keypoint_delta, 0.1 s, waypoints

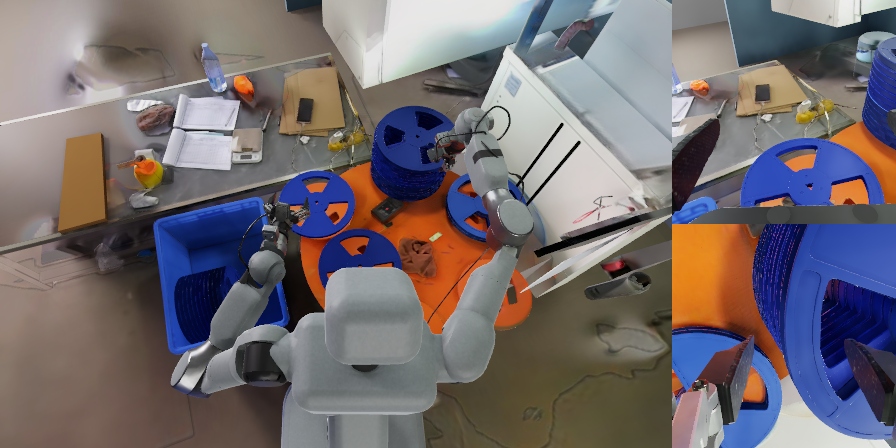R 364 1186 869, -8 96 27, -30 -28 91, 61. L -156 1093 676, 15 26 95, 99 0 -16, 100. Camera 1463, -1 89 46, 100 1 0

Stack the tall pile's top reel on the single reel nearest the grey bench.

R500518505500502497497499505
